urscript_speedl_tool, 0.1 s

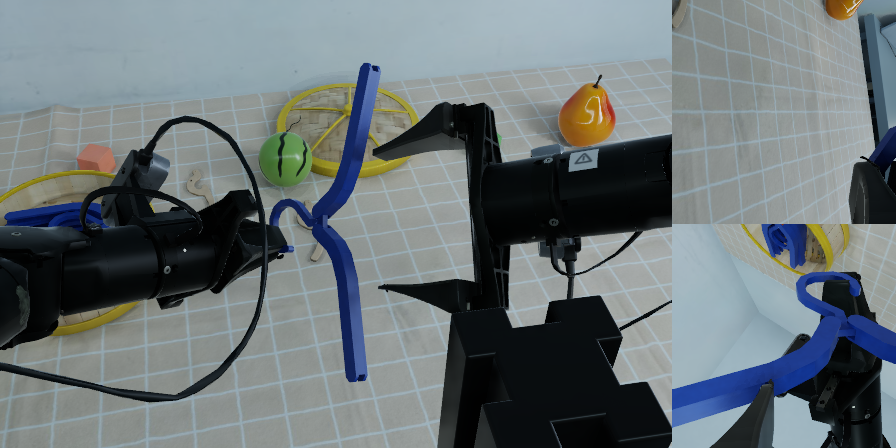R 46 366 369, -84 47 29, 3 57 -82, 98. L -62 444 420, 68 45 58, 56 -83 -1, 8. Camera 647, 0 71 71, 100 0 0

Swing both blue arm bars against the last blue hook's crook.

speedl(in_tool([0.024, 0.002, 0.100, -0.01, 0.03, 0.02]), a=5) # right
rq_move(1) # right
speedl(in_tool([-0.002, -0.005, 0.005, 0.01, 0.02, -0.04]), a=5) # left
rq_move(255) # left
